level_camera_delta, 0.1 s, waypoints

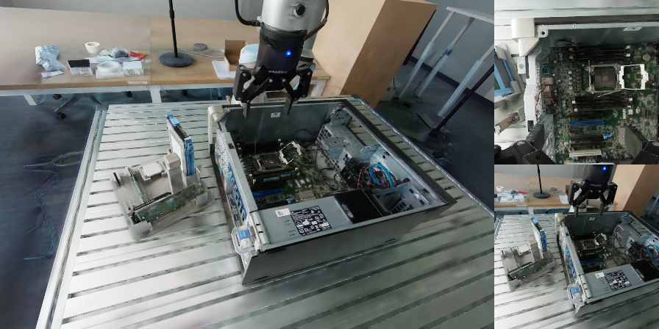R 76 261 404, 3 100 5, 97 -4 24, 88. Camera 504, 9 72 69, 99 -13 0

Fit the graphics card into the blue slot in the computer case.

R491501495500500500499
